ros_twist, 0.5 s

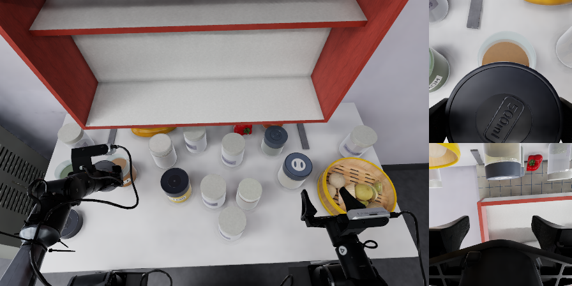R 193 -285 186, 98 7 -18, -6 100 6, 100. L 279 319 159, 53 5 -85, 11 -99 1, 86. Camera -5 1 803, 51 -1 -86, -3 -100 -1

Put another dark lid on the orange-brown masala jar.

right_twist: {linear: {x: 0.000, y: 0.000, z: 0.000}, angular: {x: 0.00, y: 0.00, z: 0.00}}
right_gripper: {position: 0.100}
left_twist: {linear: {x: 0.052, y: 0.002, z: -0.045}, angular: {x: 0.02, y: -0.16, z: -0.04}}
left_gripper: {position: 0.046}
